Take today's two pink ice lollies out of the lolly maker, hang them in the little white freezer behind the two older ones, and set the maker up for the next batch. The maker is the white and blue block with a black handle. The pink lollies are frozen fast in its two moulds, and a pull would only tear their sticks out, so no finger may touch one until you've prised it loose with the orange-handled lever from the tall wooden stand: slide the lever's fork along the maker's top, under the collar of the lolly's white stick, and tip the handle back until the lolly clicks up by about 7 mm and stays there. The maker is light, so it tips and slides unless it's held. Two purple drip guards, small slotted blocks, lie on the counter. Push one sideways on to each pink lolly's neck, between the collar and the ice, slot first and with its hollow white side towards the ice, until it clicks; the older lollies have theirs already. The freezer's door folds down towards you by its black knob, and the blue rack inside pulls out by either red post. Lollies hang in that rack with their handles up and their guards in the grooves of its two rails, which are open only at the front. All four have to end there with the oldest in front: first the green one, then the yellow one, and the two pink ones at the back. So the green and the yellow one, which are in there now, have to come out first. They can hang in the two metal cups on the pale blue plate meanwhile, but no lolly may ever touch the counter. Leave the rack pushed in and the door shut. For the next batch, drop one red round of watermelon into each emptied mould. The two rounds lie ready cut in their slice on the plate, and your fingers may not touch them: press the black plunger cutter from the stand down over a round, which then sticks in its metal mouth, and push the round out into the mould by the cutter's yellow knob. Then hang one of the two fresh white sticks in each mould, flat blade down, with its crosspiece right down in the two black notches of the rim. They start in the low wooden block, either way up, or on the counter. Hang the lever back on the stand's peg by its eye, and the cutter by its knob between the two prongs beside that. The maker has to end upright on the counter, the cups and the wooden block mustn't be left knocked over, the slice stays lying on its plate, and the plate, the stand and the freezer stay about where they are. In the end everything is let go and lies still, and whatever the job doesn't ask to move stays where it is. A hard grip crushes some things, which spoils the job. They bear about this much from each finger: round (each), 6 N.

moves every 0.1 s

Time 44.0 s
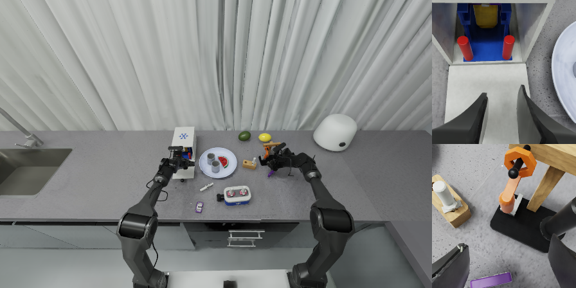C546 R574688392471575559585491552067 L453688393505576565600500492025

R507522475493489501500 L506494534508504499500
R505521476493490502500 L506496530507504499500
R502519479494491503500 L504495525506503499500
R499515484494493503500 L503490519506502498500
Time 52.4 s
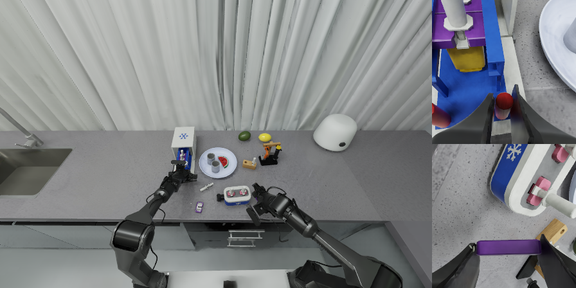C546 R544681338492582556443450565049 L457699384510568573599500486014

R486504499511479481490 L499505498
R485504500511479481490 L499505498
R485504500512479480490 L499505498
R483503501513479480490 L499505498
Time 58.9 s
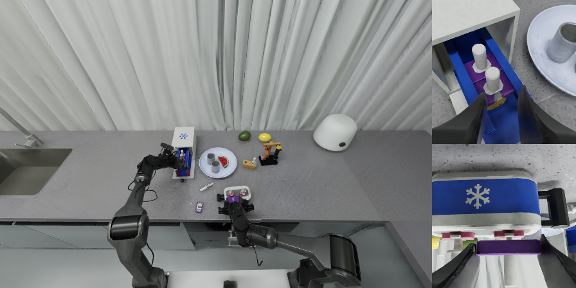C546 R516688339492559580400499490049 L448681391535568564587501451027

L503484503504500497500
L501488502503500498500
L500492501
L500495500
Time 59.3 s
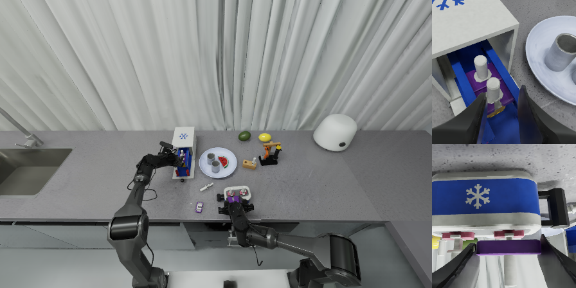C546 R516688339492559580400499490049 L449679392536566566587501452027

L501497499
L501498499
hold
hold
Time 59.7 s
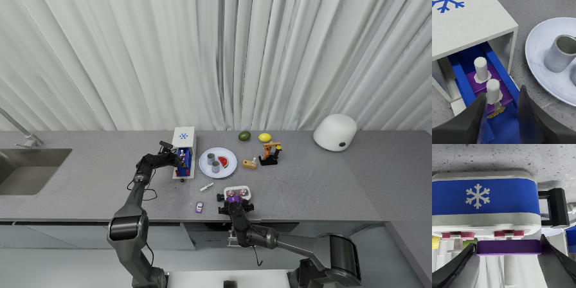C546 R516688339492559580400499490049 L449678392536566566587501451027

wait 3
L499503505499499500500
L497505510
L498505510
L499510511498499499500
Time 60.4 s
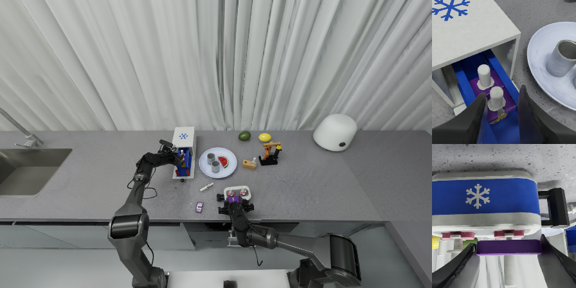C546 R516688339492559580400499490049 L449677394536565567587502451027

L499512510497499499500
L500512510497499499500
L500510508
L501510507
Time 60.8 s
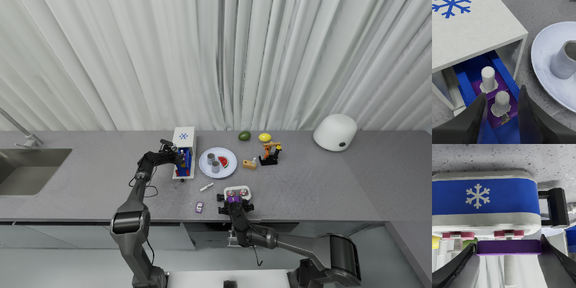C546 R516688339492559580400499490049 L448679397536565567588500452027

L502510506
L503511507
L502510507
L502507506
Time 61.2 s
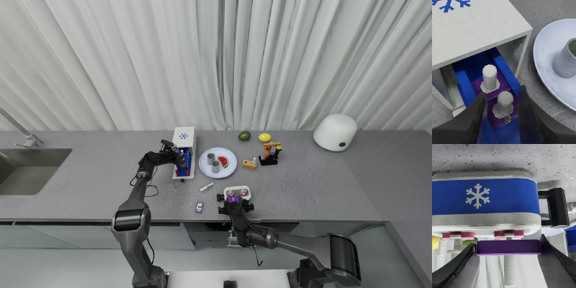C546 R516688339492559580400499490049 L448682398536566566588499452027

L501505504
L501503504
L501503504
L501503503
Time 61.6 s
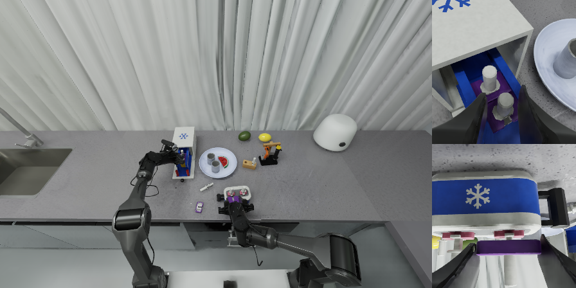C546 R516688339492559580400499490049 L449682398536566566588499452027

L500503503
L500502502500499501473
L500501501500499501473
L500500500500499501487
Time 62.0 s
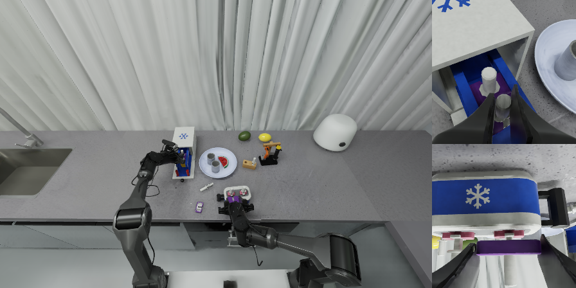C546 R516688339492559580400499490049 L449682399536566566588499453013

L499500500500500501488
L499500499500500500488
L499500499500500500488
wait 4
L500502492501500501490
L500503484503499501490
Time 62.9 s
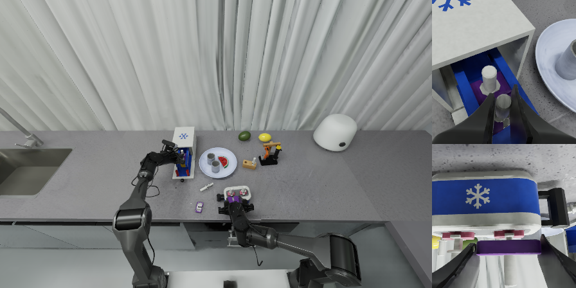C546 R516688339492559580400499490049 L449682398535566567589500453013

L501505475
L502506469
L502508465
L502509464
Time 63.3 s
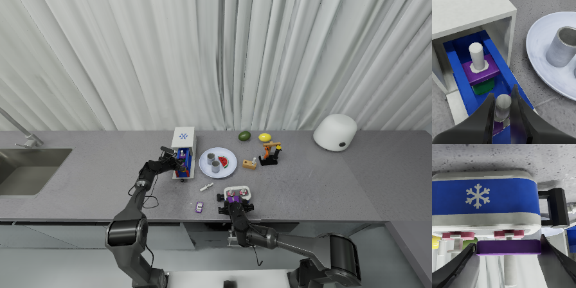C546 R516688339492559580400499490049 L449682390534564569589502455013

L502492472
L502474480
L507457489497501500490
L513443494497500500490
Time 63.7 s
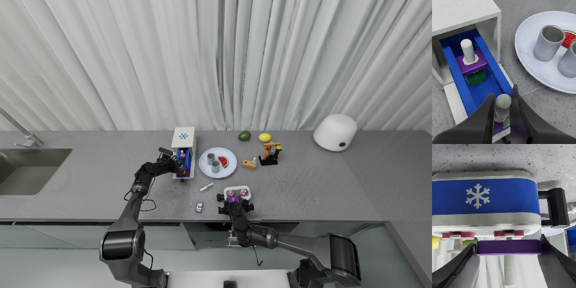C546 R516688339492559580400499490049 L450674382534565568589502454013

L524454499496498501490
L535472501494496501490
L532488502495496501490
L531497511496495501490
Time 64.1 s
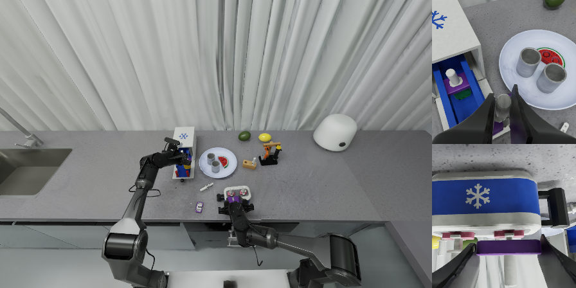C546 R516688339492559580400499490049 L461662382531568566590501456013

L531502520497494501490
L531503524498494501490
L529502529500494501490
L527501534501493501490
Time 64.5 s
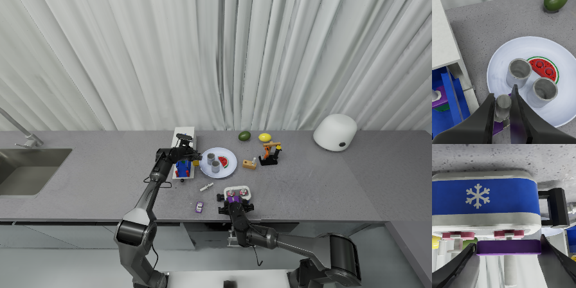C546 R516688339492559580400499490049 L472663389528570565592500461013

L524499536502493501490
L523498534504493501490
L520496530505493500490
L517493526506494500490
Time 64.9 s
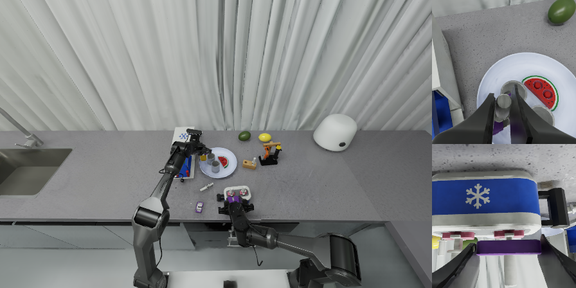C546 R516688339492559580400499490049 L480666399524570567594500467013

L513491522506495500490
L507490516506496501490
L505489513506496501490
L504488512506497501490
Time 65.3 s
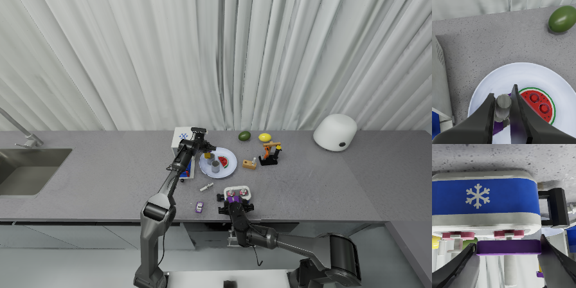C546 R516688339492559580400499490049 L484667403522569568596499470013

L503487512507497501490
L502487511507497501490
L502486510507497502490
L503485511507497501490
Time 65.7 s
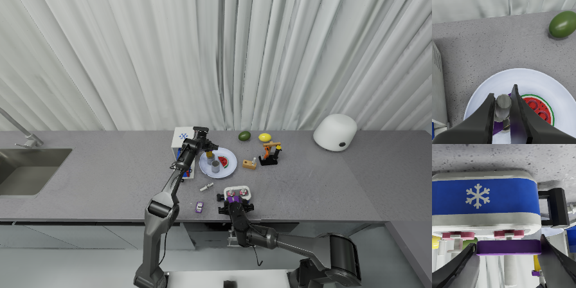C546 R516688339492559580400499490049 L487667406521569570596498472013

L502485510507497501490
L500485507506498501490
L497485505506498502490
L496484504506499502490
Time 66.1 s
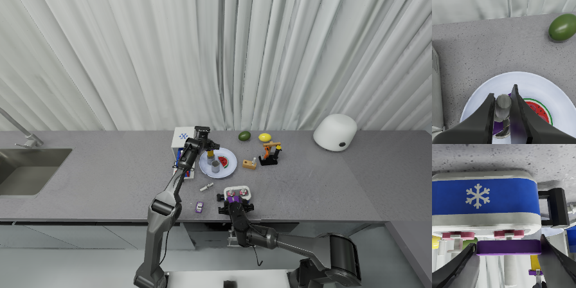C546 R516688339492559580400499490049 L488668407521568570596498474013

L496484504506499502490
L496484504507499502490
L496484503506499502490
L496486503506499501490
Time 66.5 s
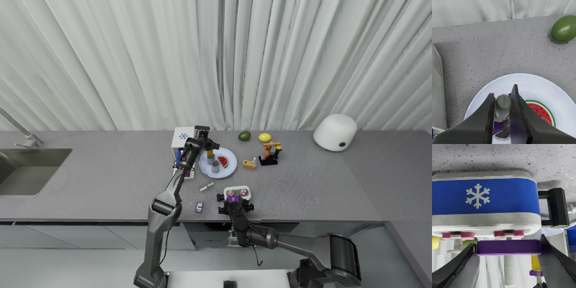C546 R516688339492559580400499490049 L487667408519568571597500474013

L498487502505499500490
L499490501504500500490
L499494499
L500498499
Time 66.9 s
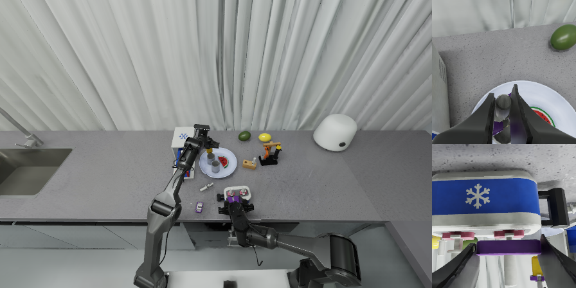C546 R516688339492559580400499490049 L487664408519565574597501474013

hold
hold
hold
hold
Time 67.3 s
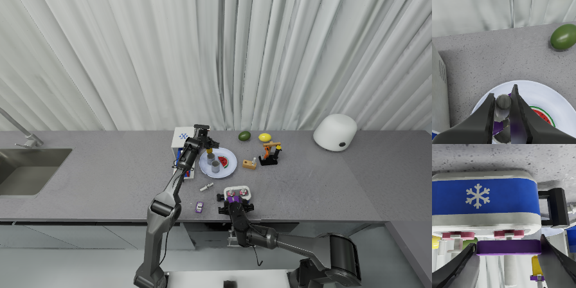C546 R516688339492559580400499490049 L487664408519565574597501474013

hold
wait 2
L501504499
L503509498
L505512497
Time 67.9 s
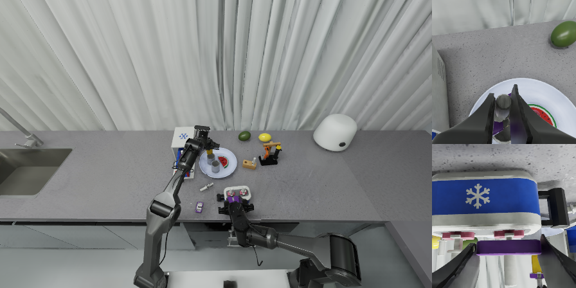C546 R516688339492559580400499490049 L487666408519565574596502474013

L505512497500501499490
L503507498
L501502499
L501507500
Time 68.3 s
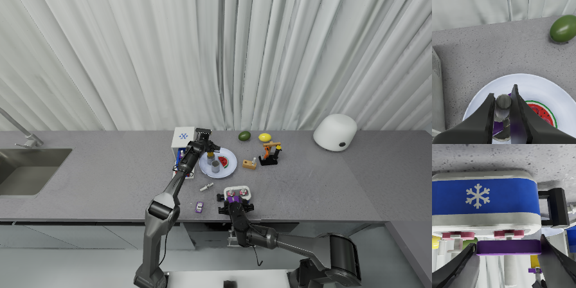C546 R516688339492559580400499490049 L488669407519565574596502473013

L501514500
L501522501
L501524501
L501519501
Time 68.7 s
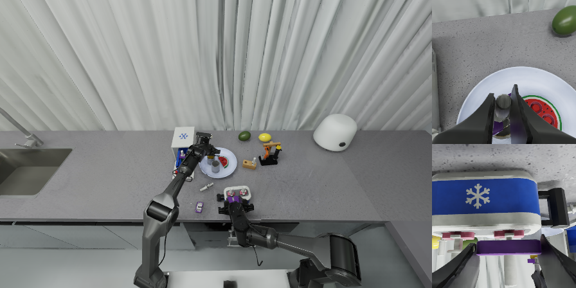C546 R516688339492559580400499490049 L488676407520565573596502473013

L500514501
L500511501
L500509501
L500508501
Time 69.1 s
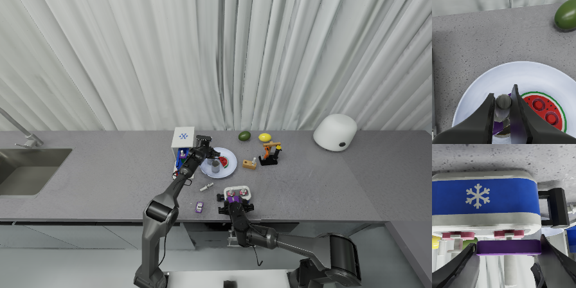C546 R516688339492559580400499490049 L488680407520565573596502473013

L500505501
L500505501
L500506501
L500508501
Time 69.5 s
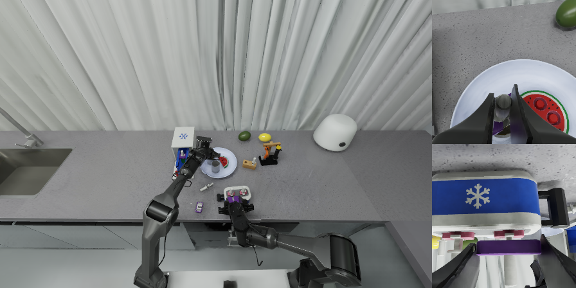C546 R516688339492559580400499490049 L488682407520565574596501473013

L500506500
L500504500
hold
hold
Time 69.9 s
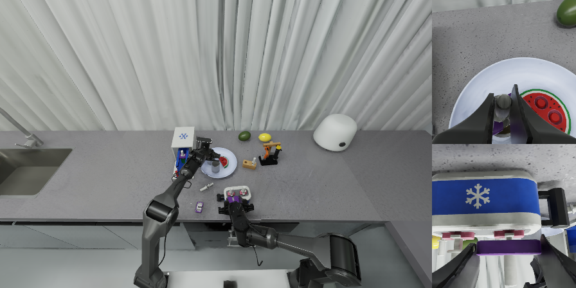C546 R516688339492559580400499490049 L488683407520565574596501473013

hold
L500501500499499500518
L500501500499499500518
L500500500499499500514
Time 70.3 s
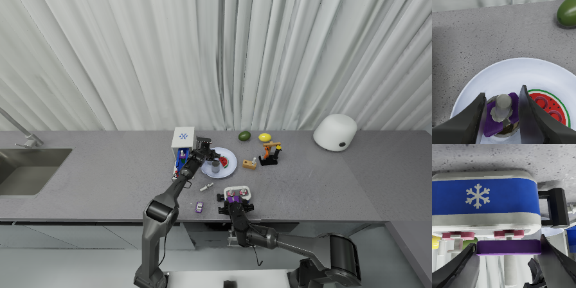C546 R516688339492559580400499490049 L489683407520564574596501473029

hold
hold
L499502500
L499502500
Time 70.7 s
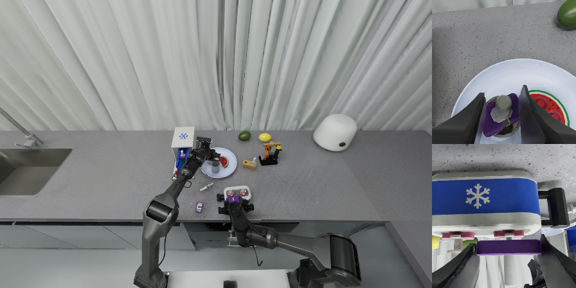C546 R516688339492559580400499490049 L488682407519565574596501474030

L500502500
L500502501
L500502501
L500502501
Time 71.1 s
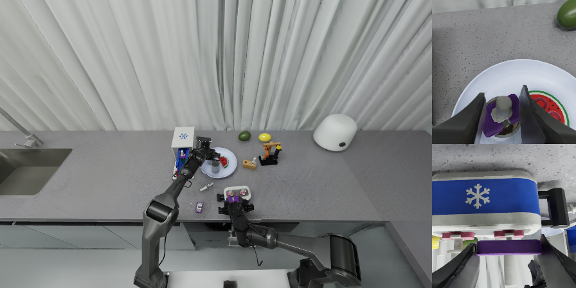C546 R516688339492559580400499490049 L488682407519565574597501474030

L498498493
L496492486
L482489482498502501500
L470485481497503502500
L474488486497503502500
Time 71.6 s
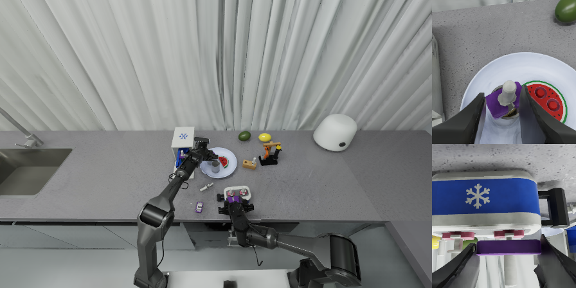C546 R516688339492559580400499490049 L486679402520566573596502472030

L467495493496503502500
L462502497496505502500
L462505499495506502500
L460504499496506501500
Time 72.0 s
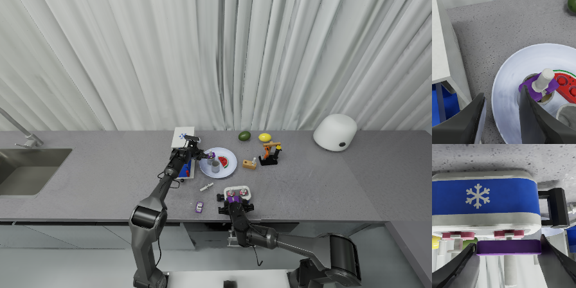C546 R516688339492559580400499490049 L472677401521569569594504467030

L460503499497507500500
L465501498498507499500
L467502498499507497500
L472503497499507496500
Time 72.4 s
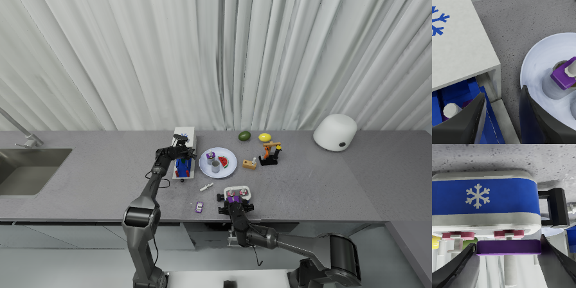C546 R516688339492559580400499490049 L461677402524570567592505461030

L476503497499506496500
L480502497499505496500
L488502497499504496500
L492503497499503495500
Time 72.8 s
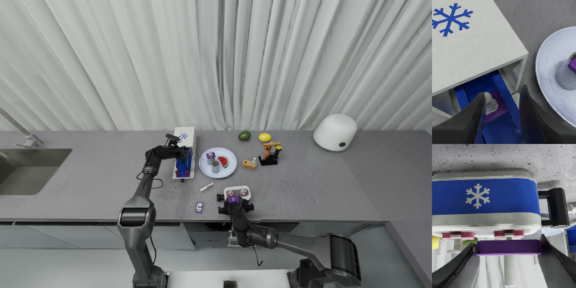C546 R516688339492559580400499490049 L452677402528569566590505456030

L494503497499503495500
L495504497499503494500
L495504497498503494500
L495505497498502494500
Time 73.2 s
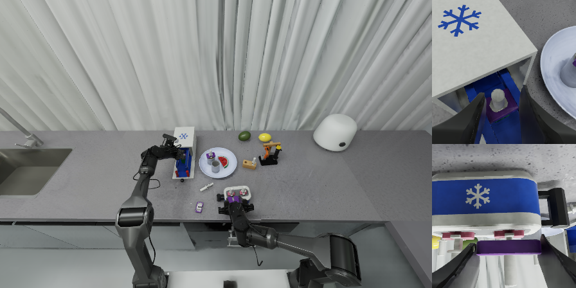C546 R516688339492559580400499490049 L449676402530568567589506454030

L496505497498502494500
L497505497498502494500
L500505497498502494500
L503506497497502494500
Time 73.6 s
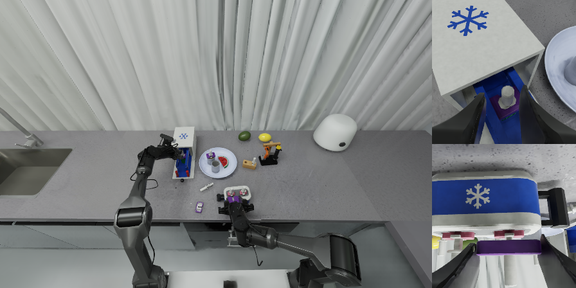C546 R516688339492559580400499490049 L446676402531567567588506453030

L505507497497501494500
L505507497497501494500
L505507497497501494500
L505506497497501494500
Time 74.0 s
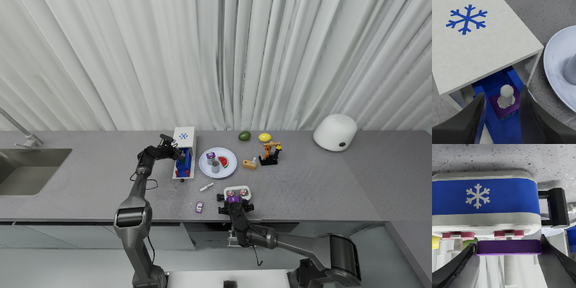C546 R516688339492559580400499490049 L446676402532567567588505453030

L504505498497501495500
L503504498498501497500
L502504499
L501502500
